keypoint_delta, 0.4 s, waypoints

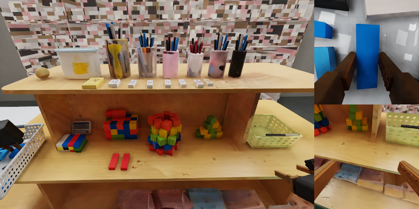R 381 371 295, -21 47 86, 97 0 24, 72. L -612 456 485, 8 95 30, 97 -14 19, 24. Base. Camera 482, 0 45 89, 100 1 0

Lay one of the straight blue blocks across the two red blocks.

R500500500500500500500500500 L500496498494502498504500500 B500500500
